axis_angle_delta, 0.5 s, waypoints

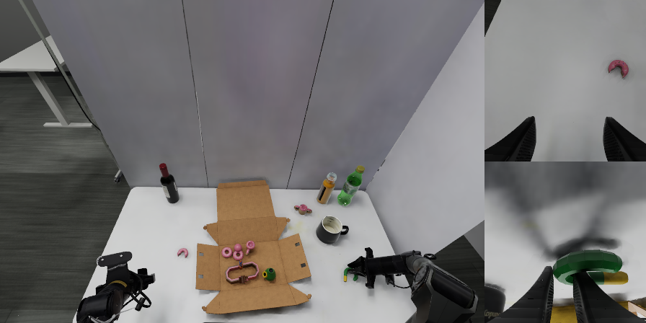R 308 -387 22, 19 58 -79, -95 32 1, 14. L 193 354 214, 57 14 -81, 24 -97 0, 52. Camera -46 32 945, 71 2 -71, 3 -100 1

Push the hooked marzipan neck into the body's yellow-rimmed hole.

right position: 2.0 3.4 7.7; rotation: -0.58 -0.57 0.59 12.3; gripper: 0.8
left position: 0.2 0.1 0.2; rotation: 0.83 -0.31 -0.47 0.5; gripper: 5.1
